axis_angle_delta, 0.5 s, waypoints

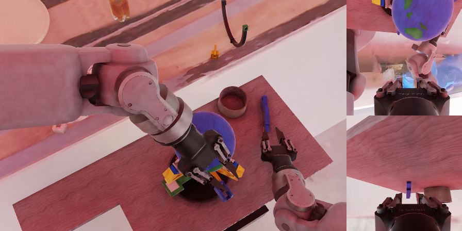R 582 -165 -64, 88 16 -44, -19 98 -2, 32. L 317 -39 218, -15 -63 -76, 79 -54 29, 27. Camera 99 29 882, 45 8 -89, 18 -98 0

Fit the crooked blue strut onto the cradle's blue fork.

right position: 0.8 0.0 -0.5; rotation: -1.00 0.05 -0.01 0.2; gripper: 3.1
left position: -0.8 -0.3 -1.3; rotation: -0.97 0.04 0.25 0.7; gripper: 2.8
